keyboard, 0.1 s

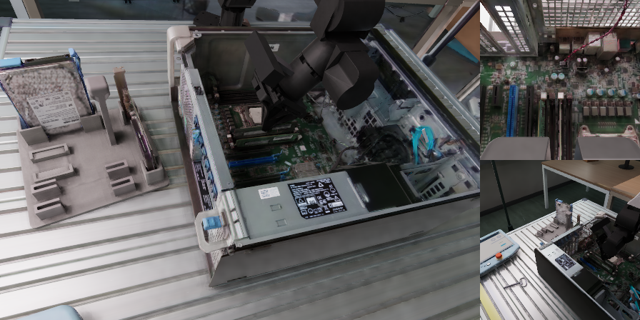R 130 415 388, -52 85 -14, -27 -1 96, 0. Camera 476, 15 80 58, 98 -18 0

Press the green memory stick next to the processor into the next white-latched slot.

-
